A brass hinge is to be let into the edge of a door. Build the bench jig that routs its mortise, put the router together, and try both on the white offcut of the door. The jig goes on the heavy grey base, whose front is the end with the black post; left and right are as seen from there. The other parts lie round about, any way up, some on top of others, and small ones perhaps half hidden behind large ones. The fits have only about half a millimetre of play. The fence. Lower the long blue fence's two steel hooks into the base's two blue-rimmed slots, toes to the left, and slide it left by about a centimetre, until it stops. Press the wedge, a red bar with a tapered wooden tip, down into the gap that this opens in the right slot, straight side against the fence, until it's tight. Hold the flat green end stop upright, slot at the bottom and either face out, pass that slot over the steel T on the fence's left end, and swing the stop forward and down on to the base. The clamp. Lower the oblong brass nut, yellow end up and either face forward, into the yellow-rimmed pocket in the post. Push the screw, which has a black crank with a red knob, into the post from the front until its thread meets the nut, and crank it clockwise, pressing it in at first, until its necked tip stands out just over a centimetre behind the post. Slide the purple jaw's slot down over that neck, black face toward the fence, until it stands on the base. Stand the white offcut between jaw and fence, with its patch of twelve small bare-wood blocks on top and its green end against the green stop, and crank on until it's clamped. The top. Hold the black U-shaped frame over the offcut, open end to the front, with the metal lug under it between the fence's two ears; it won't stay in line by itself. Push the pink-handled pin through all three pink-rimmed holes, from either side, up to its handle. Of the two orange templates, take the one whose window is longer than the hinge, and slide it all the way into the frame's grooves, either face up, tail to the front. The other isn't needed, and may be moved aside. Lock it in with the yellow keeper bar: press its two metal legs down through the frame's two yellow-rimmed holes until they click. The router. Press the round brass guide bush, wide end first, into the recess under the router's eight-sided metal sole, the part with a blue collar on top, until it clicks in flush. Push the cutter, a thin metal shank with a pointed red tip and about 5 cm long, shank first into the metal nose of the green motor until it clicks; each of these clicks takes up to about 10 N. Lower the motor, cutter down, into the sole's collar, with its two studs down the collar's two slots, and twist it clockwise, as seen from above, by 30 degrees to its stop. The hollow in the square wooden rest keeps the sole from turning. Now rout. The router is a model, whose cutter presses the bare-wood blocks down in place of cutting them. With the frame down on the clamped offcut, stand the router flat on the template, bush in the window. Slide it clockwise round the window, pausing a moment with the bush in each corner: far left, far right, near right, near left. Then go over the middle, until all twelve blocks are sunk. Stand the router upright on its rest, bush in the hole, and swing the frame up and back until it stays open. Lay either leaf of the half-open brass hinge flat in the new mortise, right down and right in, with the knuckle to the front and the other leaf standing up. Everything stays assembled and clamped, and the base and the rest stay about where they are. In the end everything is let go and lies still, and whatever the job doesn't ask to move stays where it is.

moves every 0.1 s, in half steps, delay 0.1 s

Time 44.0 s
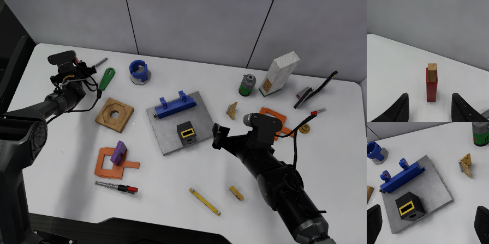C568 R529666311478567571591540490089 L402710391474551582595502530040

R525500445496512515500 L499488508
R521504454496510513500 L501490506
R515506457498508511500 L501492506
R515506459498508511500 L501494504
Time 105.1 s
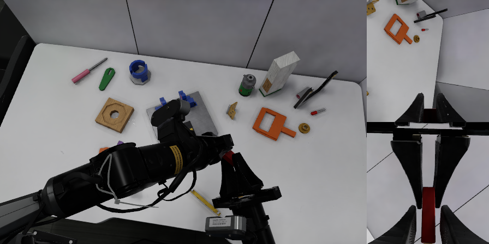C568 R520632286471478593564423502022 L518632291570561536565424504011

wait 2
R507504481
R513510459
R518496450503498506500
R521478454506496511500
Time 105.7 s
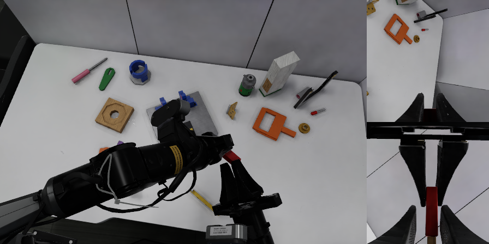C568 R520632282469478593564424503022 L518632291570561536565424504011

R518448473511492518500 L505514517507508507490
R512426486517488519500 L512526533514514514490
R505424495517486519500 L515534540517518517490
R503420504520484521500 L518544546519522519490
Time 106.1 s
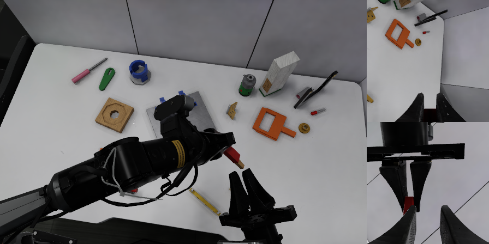C568 R523625277467469589571429502022 L519634295569562536568427496011

R508420513522484523500 L519550554522526523490
R506440511517488517500 L515538540517520517490
R505456515513484514500 L513538542517522515490
R504470522508482511500 L512544549517524517490
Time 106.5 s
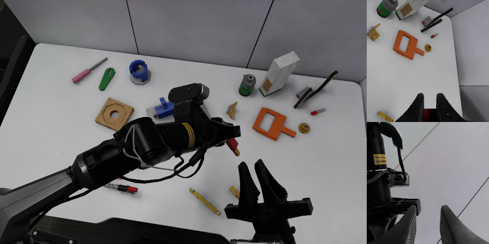C568 R526613278466456583578438499022 L521642304566566536574437479011

R502482522503484508500 L511536539514522514490
R501498528495482505500 L505542544515524516490
R506508535488482504500 L504546550517526515490
R506512534488484504500 L505540542514524514490
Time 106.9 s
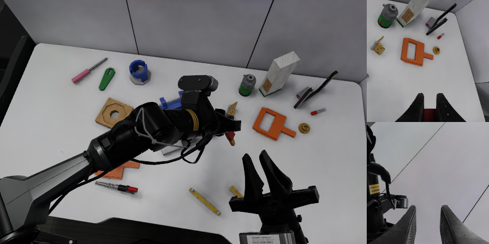C568 R527611282461453579580441505022 L523648312565568534576446463011

R510526535480484501500 L502546546514524514490
R521536539474486502500 L500548551517526515490
R520534537474488502500 L501542544514524514490
R524544534470490503500 L498546547514524514490
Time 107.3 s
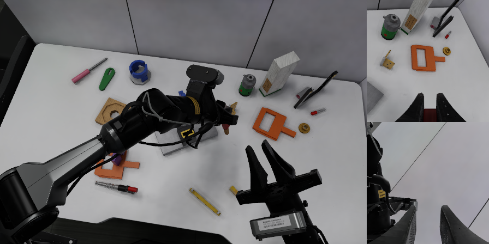C568 R529616287455463581580442517022 L523656322564570533573457447011

R532550533466492504500 L494550550516526513490
R532546531468494503500 L493546544514524512490
R529552526468494503500 L490550548514526510490
R530556521468496501500 L489550553516526510490
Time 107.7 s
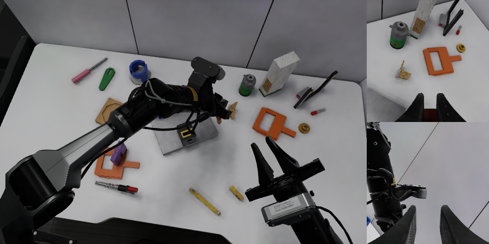C568 R534625292452478585579447530022 L522664331563571531568469433011

R527554518470498501500 L490546548516526510490
R520562513469496497500 L486548549516526510490
R516572510467496495500 L484550549518526509490
R513572508469496495500 L483546545515526508490
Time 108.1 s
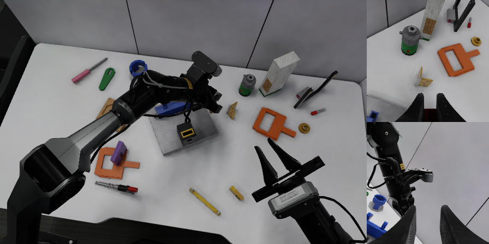C568 R538635294451494587577452541022 L520672341563571530559481421011

R513576504466496493500 L480550548515526508490
R516584499464496494500 L478550550517526505490
R518580497466498493500 L479546544515524506490
R514554498477500496500 L478546540515522504490
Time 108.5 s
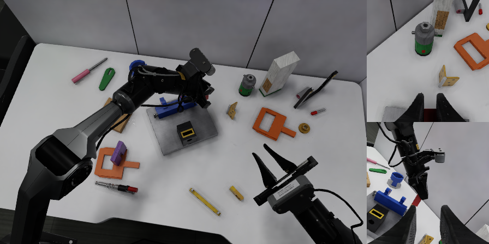C568 R539648294448512585574456552022 L516681351564571530548494412011

R508530501488502500500 L481542534513520504490
R507516503492502501500 L489528520508516501490
R507512505494504503500 L495526509504510499490
R507510505494504503500 L498526500
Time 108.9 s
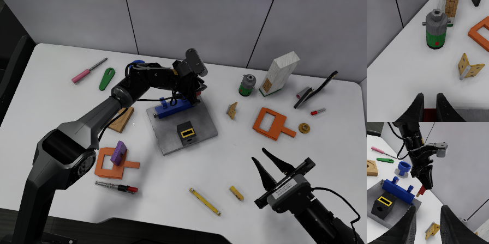C568 R540652294447518583572458555022 L512688358565570529538503408011

R507510505 L502528498
R507506503 L501524496
R504504501 L501524494
L501522494
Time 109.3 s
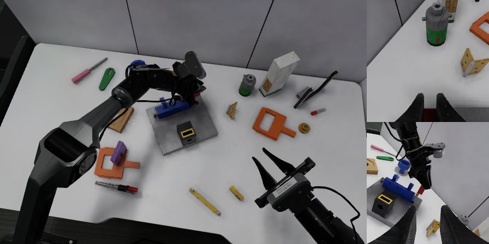C568 R540653294448519583573460555022 L512692358566570529536504407011

L501520494
L501522494
L501522494
L501522494
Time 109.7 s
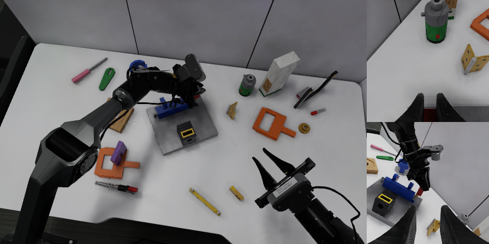C568 R541653294448519583573460555022 L512695358566570529536504407011

L501518494
L501512494
L501506494
L499504494
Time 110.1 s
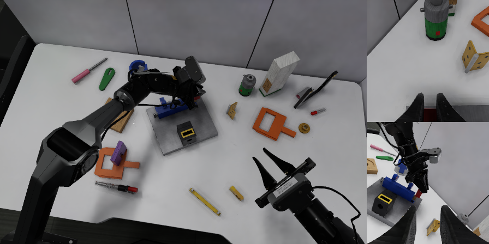C568 R541653294448519583574460555022 L512697358566570529536504407011

L499504494
L499502496
hold
hold
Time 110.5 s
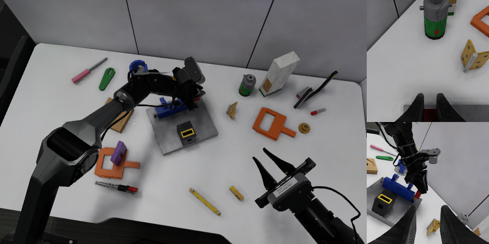C568 R541653294448519583574460555022 L512698358566570528537502407011

hold
L499504496
L499508492498500502490
L499506494
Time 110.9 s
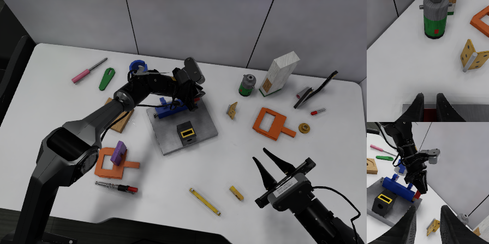C568 R541653294448519583574460555022 L512698357566570527537501407011

hold
hold
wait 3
L500498500
L502500500
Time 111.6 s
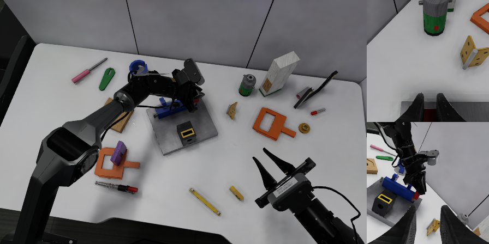C568 R541653294448519583574460555022 L511699357565571527537501407011

hold
L502502500
L502502500500502500490
L502504500
L502506500
L502510500
L502516500
L500520502
L500524502
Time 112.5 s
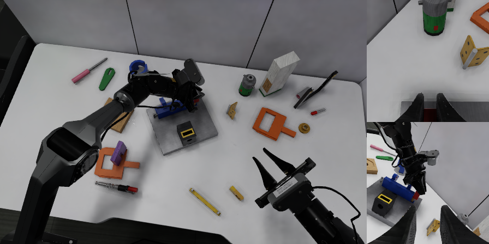C568 R541653294448519583574460555022 L512699357565571527537502407011

L500530502
L500530500
L500532500
L500528500
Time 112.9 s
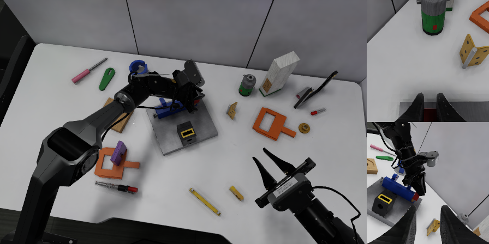C568 R541653294448519583574460555022 L512701357566570527536502407011

L500520498
L500516498
L500514500
L502512500
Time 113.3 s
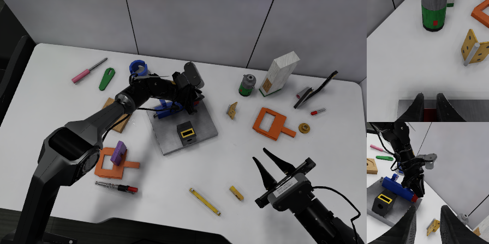C568 R541653294448519583574460555022 L511703357566570527537502407011

L502512498
L502512498
L500510500
L500510500
L500508500
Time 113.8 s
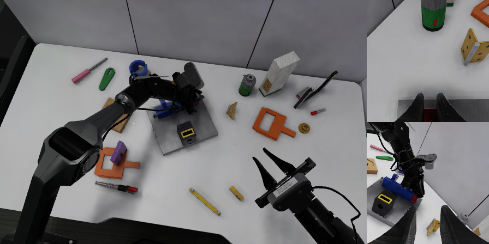C568 R541653294448519583574460555022 L511703357566570527536502407011

L500500500
hold
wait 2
L502502500
L502504500
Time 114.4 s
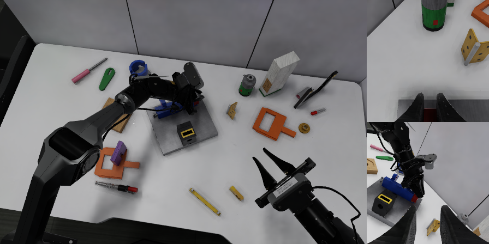C568 R541653294448519583574460555022 L511703357566570527537501407011

L500510498498500502490
L497516496
L497520494497502505490
L495526493497502505490
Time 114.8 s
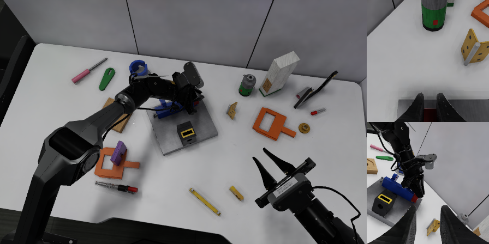C568 R541653294448519583574460555022 L511703357566570527536501407011

L494530491495502505490
L492536489495502507490
L492540487493504507490
L491546485493504509490
L489546486493504509490
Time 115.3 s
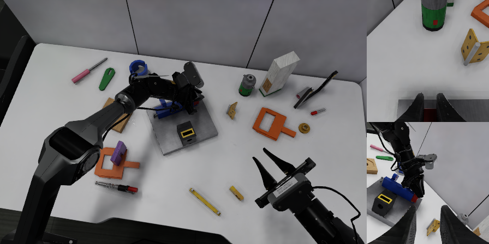C568 R541653294448519583574460555022 L511703357566570526536501407011

L489550484491504510490
L487556482491504510490
L486560478489504510490
L484566476490506512490
L482570475490506514490
L481576473488506514490
L481580471488506514490
L478584467486506514490
L476588466485508517490
L476594464485508517490
L475598462485508517490
L473602462483508519490
L471606458483508519490
L468610455481510519490
L468614455481510521490
L468616453481510521490
L465620449479510522490
L463624447480510524490
L460628444478512524490
L460628446478510524490
L460628446478510524490
L460628446478510524490
L460628446478510524490
L460628446478510524490
L460628446478510524490
L460628446478510524490
L460628446478510524490
L460628446478510524490
L460628446478510524490
L460628446478510524490
L460628446478510524490
L460628446478510524490
L500500500500500500490
hold
L495518493
L494522491497502505490
L495516493
L497510492498502502490
L494516491497502505490
L492522489495504505490
L492528487495504505490
L491532485495504507490
L489536484493504507490
L489542482491506508490
L488548480491506510490
L486552478491506510490
L486556478490506512490
L484558476490506512490
L484562474490506512490
L481566473488508512490
L481572471488508512490
L478576467486508514490
L476582466486508514490
L476586464485510517490
L473590462483510517490
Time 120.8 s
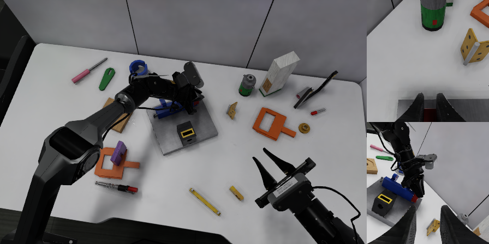C568 R541653294448519583574460555022 L511703357566570526536501407011

L473594460483510517490
L470598456481510519490
L470604454481510519490
L468608453479510520490
L465612451479512522490
L465612449479512522490
L463618447477512522490
L460622444478512524490
L458626442476514524490
L500500500500500500490
hold
L495518493
L494522491497502505490
L495510493498502502490
L495496497500500500490
L495498497
L495500495
L495500495
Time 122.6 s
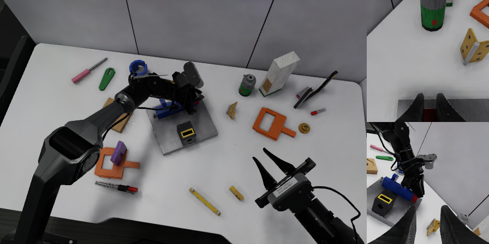C568 R541653294448519583574460555022 L511703357566570526536501407011

L495502495
L497504496
L497506496
L497506496498500502514
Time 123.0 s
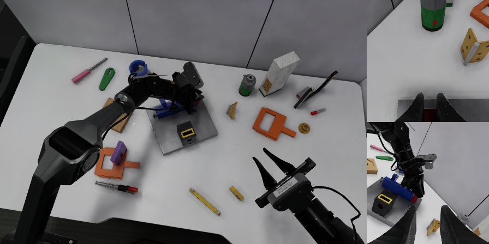C568 R541653294448519583574460555022 L511703357566570526536501407011

L497506496498500502509
L497506496498500502505
hold
hold
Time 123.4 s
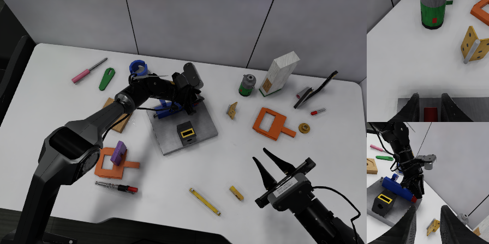C568 R541653294448519583574460555022 L511704357566571526536501407020

hold
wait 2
L487486494
L476474490
L468466489
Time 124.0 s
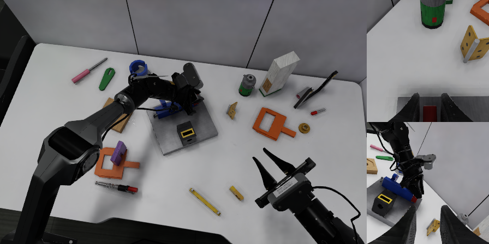C568 R541653294448519583574460555022 L510703356566571526536501407019

L461460496500498498500
L450456517500492498540
L439454535497484496540
L444456538497484496529
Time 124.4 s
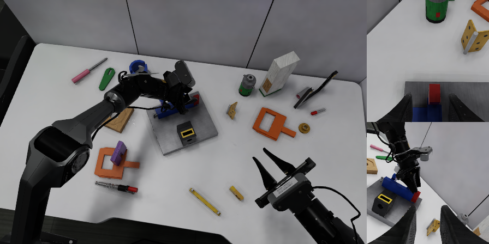C568 R541653294448519583574460555022 L503699356564572527539500408043

L440456541495480497510
L438454541495478497500
L442454540497480496500
L436464543498480498500
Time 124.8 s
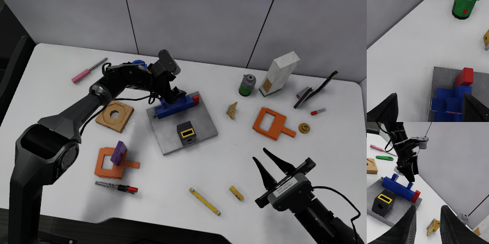C568 R541653294448519583574460555022 L492696362560573531549496413062

L432472544496478503500
L429476546496478503500
L426482545497478505500
L424488543499478506500
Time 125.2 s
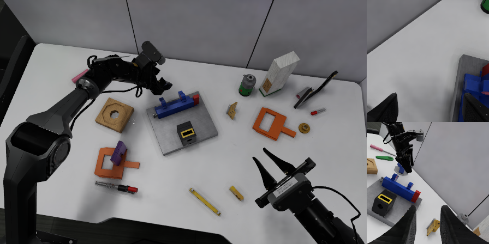C568 R541653294448519583574460555022 L480695368554577535560494420062

L424494541497478507500
L450492531499486504500
L450494529499484504500
L442500528499482504500
